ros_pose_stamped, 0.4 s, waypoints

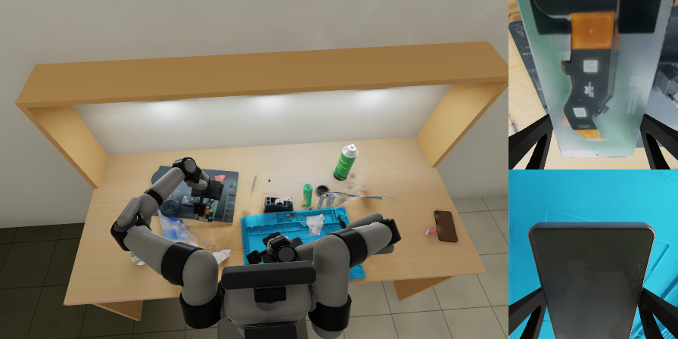R 195 -68 74, 1 -9 -100, 95 32 -2, 75. L 452 184 103, 12 -5 -99, 25 97 -2, 73. Camera -142 30 1174, 55 -3 -83, -7 -100 -1
right_pose: {position: {x: 0.1948, y: -0.0681, z: 0.0737}, orientation: {x: 0.582, y: 0.812, z: -0.032, w: 0.031}}
right_gripper: {position: 0.0749}
left_pose: {position: {x: 0.4517, y: 0.1844, z: 0.1033}, orientation: {x: 0.125, y: 0.990, z: -0.017, w: 0.063}}
left_gripper: {position: 0.0727}

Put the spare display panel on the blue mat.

right_pose: {position: {x: 0.2921, y: 0.0658, z: 0.1054}, orientation: {x: 0.369, y: 0.928, z: -0.018, w: 0.037}}
right_gripper: {position: 0.0638}
left_pose: {position: {x: 0.3363, y: 0.2886, z: 0.1302}, orientation: {x: 0.112, y: 0.991, z: -0.007, w: 0.068}}
left_gripper: {position: 0.0620}
